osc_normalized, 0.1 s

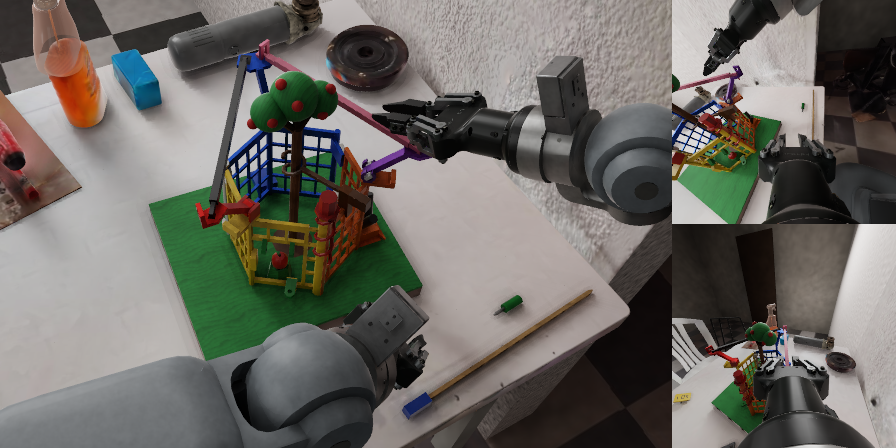R 554 -128 271, 80 44 -42, 47 -88 -2, 19. L 344 -81 141, 36 -60 -71, -92 -36 -16, 29. Camera 66 184 845, 51 -28 -81, -38 -92 8

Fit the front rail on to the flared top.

[0.000, 0.000, 0.000, 0.000, 0.000, 0.000, 0.62, -0.033, 0.012, -0.041, 0.008, 0.022, -0.029, 0.41]
